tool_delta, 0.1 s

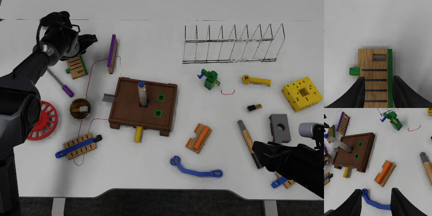R 217 639 199, -47 62 63, 83 55 8, 33. L -284 801 562, -18 88 43, 93 0 38, 30. Camera 853, -1 91 42, 100 1 0

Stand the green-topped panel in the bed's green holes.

R500500500500500500501 L511496502500503499501
